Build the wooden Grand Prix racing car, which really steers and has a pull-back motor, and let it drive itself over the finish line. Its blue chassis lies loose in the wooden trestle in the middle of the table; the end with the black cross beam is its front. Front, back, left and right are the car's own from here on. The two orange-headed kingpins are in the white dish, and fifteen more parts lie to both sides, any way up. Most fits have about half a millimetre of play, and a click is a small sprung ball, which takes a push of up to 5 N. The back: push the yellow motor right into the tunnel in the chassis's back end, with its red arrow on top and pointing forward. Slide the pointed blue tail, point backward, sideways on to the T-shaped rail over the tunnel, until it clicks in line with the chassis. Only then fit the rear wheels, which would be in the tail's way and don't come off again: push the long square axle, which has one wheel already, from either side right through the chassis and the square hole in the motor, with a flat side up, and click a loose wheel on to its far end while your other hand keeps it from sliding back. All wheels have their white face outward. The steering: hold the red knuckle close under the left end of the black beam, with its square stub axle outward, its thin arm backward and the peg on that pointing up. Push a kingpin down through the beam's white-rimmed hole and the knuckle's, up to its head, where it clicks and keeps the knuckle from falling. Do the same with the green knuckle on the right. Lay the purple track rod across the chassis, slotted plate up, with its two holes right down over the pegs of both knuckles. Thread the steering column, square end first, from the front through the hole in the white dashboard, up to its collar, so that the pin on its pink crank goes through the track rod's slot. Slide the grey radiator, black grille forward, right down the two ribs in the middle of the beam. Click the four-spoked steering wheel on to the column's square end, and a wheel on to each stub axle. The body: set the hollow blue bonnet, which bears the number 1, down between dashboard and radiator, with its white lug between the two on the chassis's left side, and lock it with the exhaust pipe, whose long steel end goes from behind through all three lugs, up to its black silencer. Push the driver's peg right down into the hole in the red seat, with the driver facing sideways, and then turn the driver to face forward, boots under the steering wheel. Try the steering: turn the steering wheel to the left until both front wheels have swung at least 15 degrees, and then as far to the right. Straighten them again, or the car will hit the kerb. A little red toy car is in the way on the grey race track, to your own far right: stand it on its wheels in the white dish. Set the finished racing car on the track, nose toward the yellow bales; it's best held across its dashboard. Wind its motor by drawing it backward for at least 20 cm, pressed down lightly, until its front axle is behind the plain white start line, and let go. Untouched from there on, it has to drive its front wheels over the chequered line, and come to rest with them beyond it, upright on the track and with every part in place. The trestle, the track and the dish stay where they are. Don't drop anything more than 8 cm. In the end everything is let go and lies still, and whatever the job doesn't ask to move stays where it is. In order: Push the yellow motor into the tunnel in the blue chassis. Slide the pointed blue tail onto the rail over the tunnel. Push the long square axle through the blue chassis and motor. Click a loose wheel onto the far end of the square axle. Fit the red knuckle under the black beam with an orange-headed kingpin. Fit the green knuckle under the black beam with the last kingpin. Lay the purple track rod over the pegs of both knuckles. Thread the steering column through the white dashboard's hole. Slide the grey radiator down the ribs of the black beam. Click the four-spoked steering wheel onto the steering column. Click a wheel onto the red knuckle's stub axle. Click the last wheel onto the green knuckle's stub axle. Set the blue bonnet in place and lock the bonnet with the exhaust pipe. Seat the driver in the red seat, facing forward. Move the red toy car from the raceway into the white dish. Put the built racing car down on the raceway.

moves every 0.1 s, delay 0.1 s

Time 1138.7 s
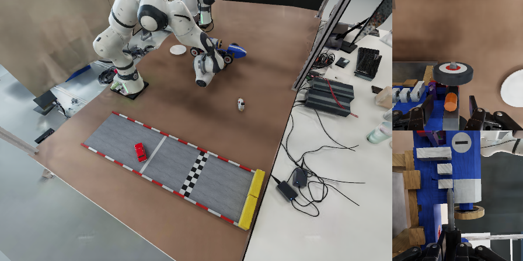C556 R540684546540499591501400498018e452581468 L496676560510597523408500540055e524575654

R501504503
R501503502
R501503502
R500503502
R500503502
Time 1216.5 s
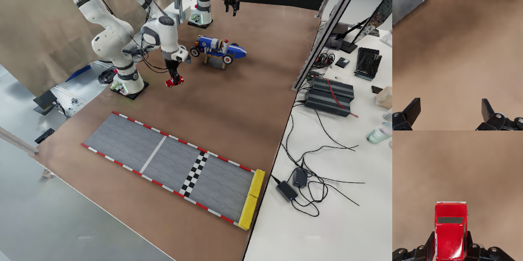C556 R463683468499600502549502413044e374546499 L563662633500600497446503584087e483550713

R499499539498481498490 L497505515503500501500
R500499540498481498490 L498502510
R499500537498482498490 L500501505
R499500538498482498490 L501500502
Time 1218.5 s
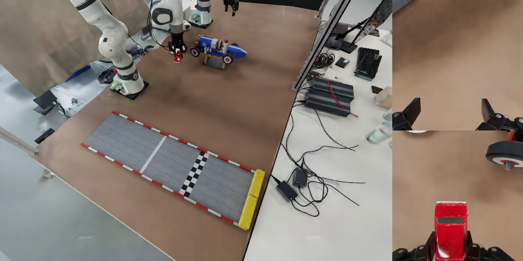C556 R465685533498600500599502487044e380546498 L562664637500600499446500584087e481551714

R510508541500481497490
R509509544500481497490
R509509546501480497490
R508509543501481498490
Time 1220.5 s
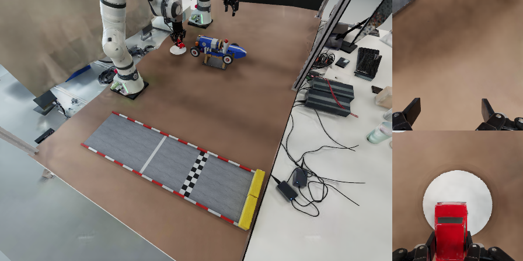C556 R460699594499600500576501565044e425558510 L562664636499600499447500584087e482551713

R491516524501497499490
R493512521501497498490
R498512515
R501511511
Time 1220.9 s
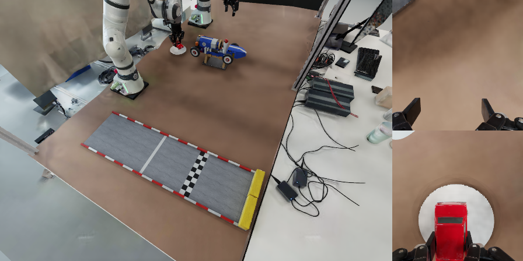C556 R457704599499600499574502567044e429562513 L562664636499600499447500584087e482551713

R503510508
R503509507
R502509507
R502509508503500498490
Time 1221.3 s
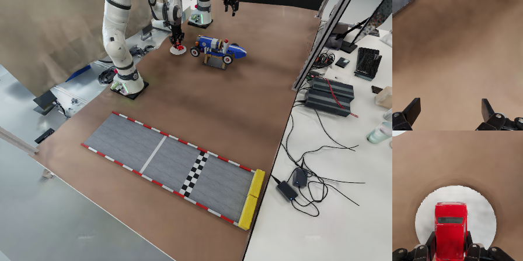C556 R457707598499600497574503568044e431564515 L562664636499600499447500584087e482551713

R501508509503500498490
R501505510504500498490
R501502511504500498490
R501500510504500498490
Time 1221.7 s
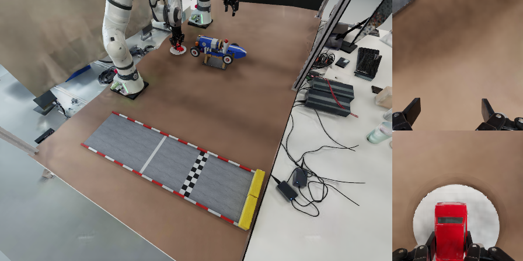C556 R457709598498600497574503567044e432565516 L562664636499600499447500584087e482551713

R502499510504500498490
R501499509504500498490
R501499509504500498490
R500499507503500498490
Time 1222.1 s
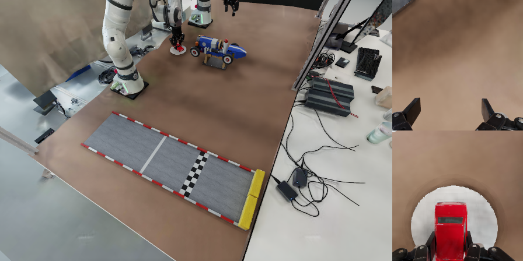C556 R458709600499600499574502567044e432565516 L562664636499600499447500584087e482551713

R500499504
hold
hold
R499500498
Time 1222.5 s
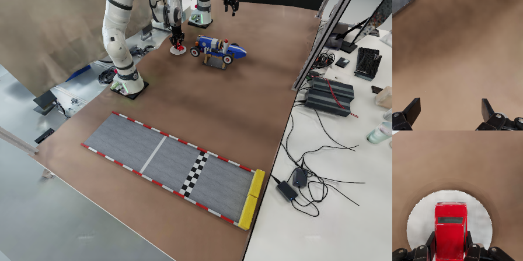C556 R458709601500600500574500567044e432565516 L562664636499600499447500584087e482551714

R499500498
R499500498
R499500498
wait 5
R500501499
R500503498
R499505498
R499507498
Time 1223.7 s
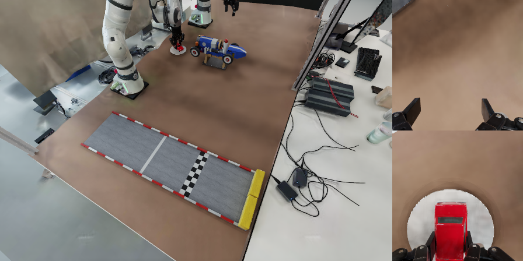C556 R457710600500600500574500567044e432565516 L562664636499600499446500584087e482551714

R499508499499500500490
R498508500
R498509501
R498511502
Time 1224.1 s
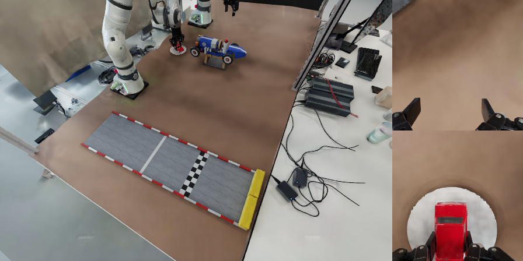C556 R457711599501600499574500567044e432566517 L562664636499600499446500584087e482551714

R499512502
R500512502
R500510503
R500507503
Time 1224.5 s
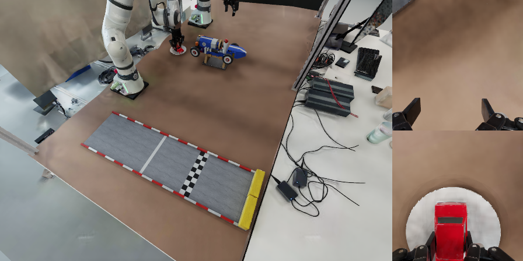C556 R457713599501600499574500567044e433566518 L562664636500600499446500584087e482551714

R500500500500500500490
hold
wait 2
R500500500500500500517
R500500500500500500517
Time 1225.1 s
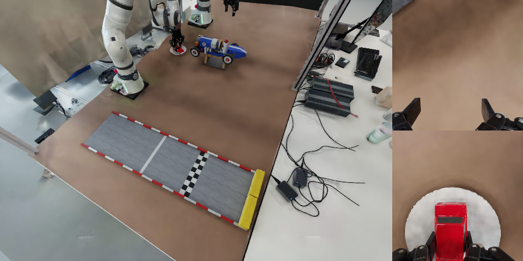C556 R457713599501600500574499567044e433566518 L562664637500600499446500584087e482551714

R500500500500500500517
R500500500500500500512
hold
hold
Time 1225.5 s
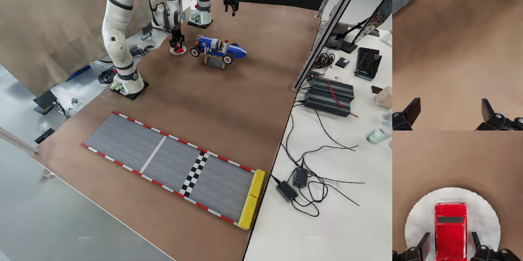C556 R457713599501600500574499567061e433566518 L562664637499600499446500584087e482551714

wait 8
R500482500
R499464500
R507444495500499500527
R515431486498497500527
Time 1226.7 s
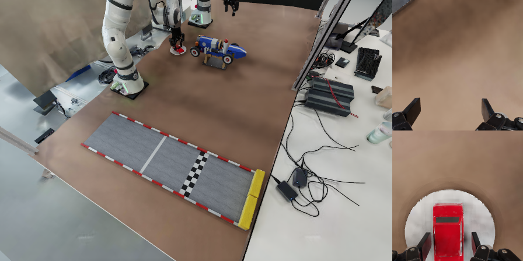C556 R458707601501600502574498567063e430563515 L562664637499600499446500584087e482551714

R530432473496494499524
R541438464496492499516
R541452463496492500507
R538463466496492502500
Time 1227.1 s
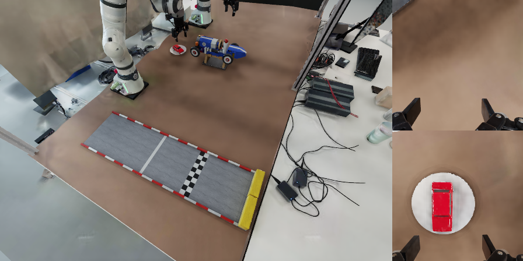C556 R470689595505600501571496570088e423556508 L562664637499600499446500584087e482551714

R533471471497492503500
R521479482498493503500
R522480485498494504500
R524479485498493504500
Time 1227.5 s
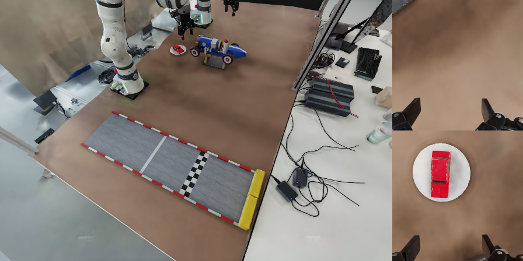C556 R480682587506600499567497574088e420553504 L562664637500600499446500584087e482551714

R529476483498493504500
R524479486499494504500
R525479485499494504500
R527480484499494505500
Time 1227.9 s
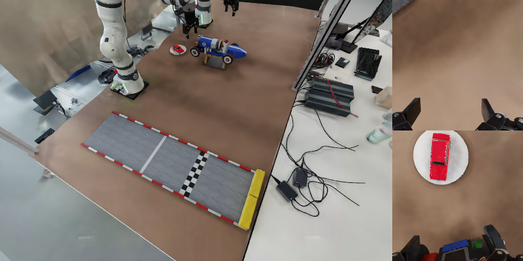C556 R490677582507600498564498577088e420553502 L562664637500600499446500584087e482551714

R531478482499493505500
R525482486500494505500
R527483486500494505500
R529485485500493505500
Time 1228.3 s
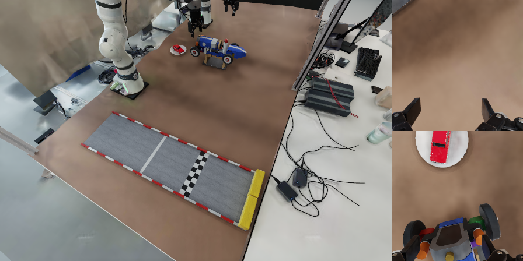C556 R499672577507600497560498580088e421553500 L562664637500600499446500584087e482551714

R533484483500493506500
R527488488501494506500
R529490488501494506500
R531491488501493507500
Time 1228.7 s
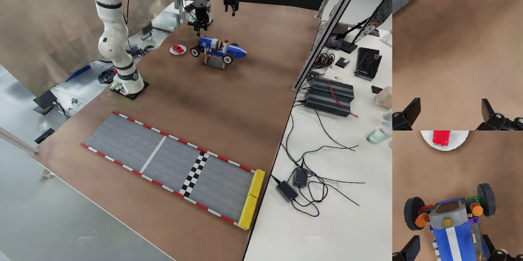C556 R509667571507600496556499583088e423554498 L562664637500600499446500584087e482551714

R536490485501492507500
R530492489502493506500
R532494488502493506500
R534496486502492506500
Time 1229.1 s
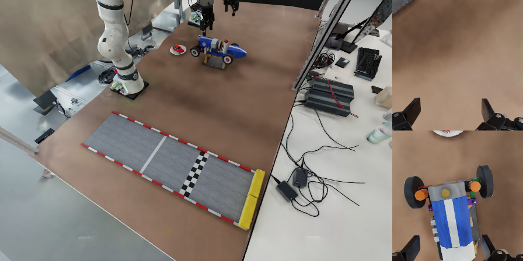C556 R518664566506600497552500585088e427556497 L562664637500600499446500584087e482551714

R538496484502492506500e533520489
R532498487501493506500
R532503488501493506500
R529507491502493506500
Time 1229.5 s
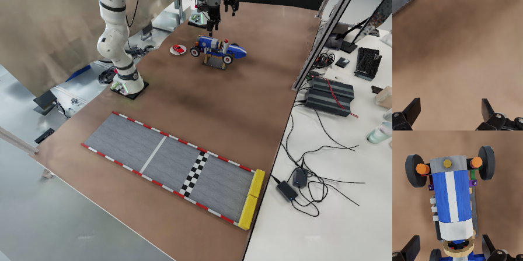C556 R528662560505600497548500588088e432559495 L562664637500600499446500584087e482551714

R527508492502494506500
R525508492502494505500
R522508493502495505500
R515510496501496505500
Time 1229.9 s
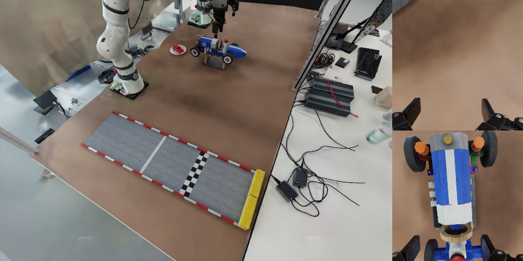C556 R536664557504600498545500589088e437562493 L562664637500600499446500584087e482551714

R509512498501496505500
R505513500501497504500
R504513500501497504500
R504512500501497504500
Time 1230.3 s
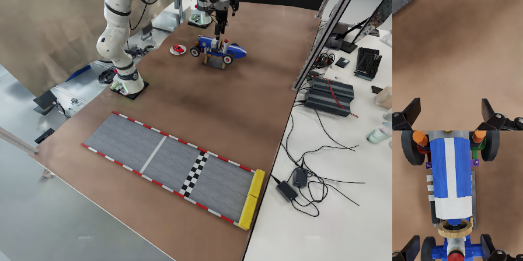C556 R537667556503600498544500590088e440564492 L562664637500600499446500584087e482551714

R505512500501497503500
R505511501501497503500
R505509501501497503500
R505507502501497502500
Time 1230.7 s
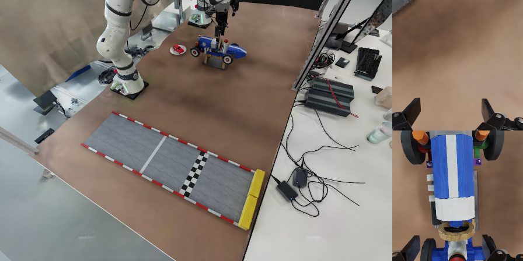C556 R537669556502600498544501590088e441565492 L562664637500600499446500584087e482551714

R505505502501498502500
R505504503502498502500
R504503503502498502500
R504504503502498502500
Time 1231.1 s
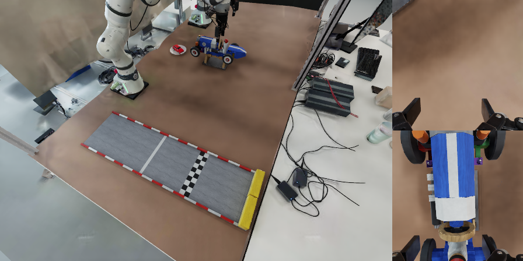C556 R538669556502600498543501590088e442566492 L562664637500600499446500584087e482551714

R504504503502498502500
R502503503
R500502503
R498500502
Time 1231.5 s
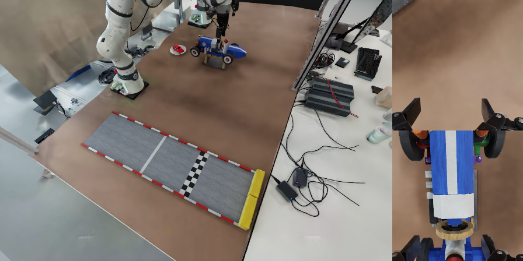C556 R539671556501600499542500591088e443567492 L562664637500600499446500584087e482551714

R497498502
R497497500
R497498499
R497498498
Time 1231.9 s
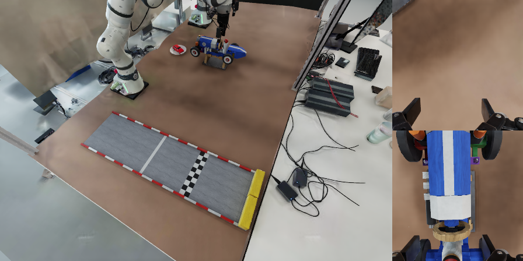C556 R539670557501600500542499591088e443568492 L562664637500600499446500584087e482551714

R498499497
R498499497
R499498498
R499498498
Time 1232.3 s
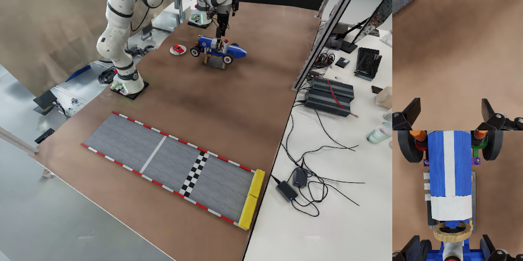C556 R539670556500600500542500591088e443567492 L562664637500600499446500584087e482551714

R499498499
R499498499
hold
hold
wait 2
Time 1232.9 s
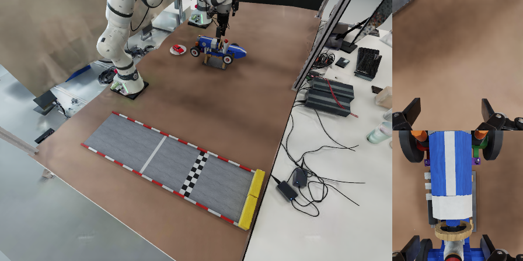C556 R539670556500600500542500591088e443567492 L562664637500600499446500584087e482551714

hold
R499507500
R499513500
R499518501
R501520502500500500500
R503518504
R505517505
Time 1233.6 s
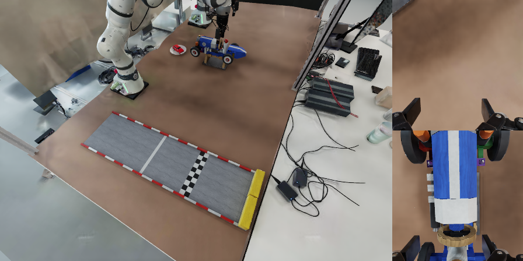C556 R537673555498600498542502591088e443568493 L562664637500600499446500584087e482551714

R506517505
R507516505
R508517505
R508517505
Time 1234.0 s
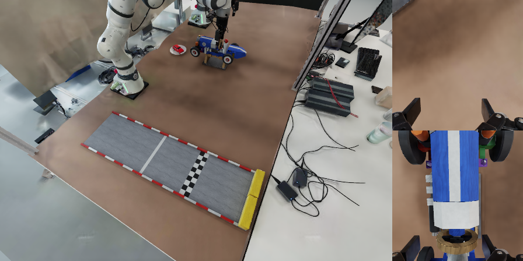C556 R537676556497600498542503591088e444569493 L562664637500600499446500584087e482551714

R508517504
R508515504
R508512504
R507509504
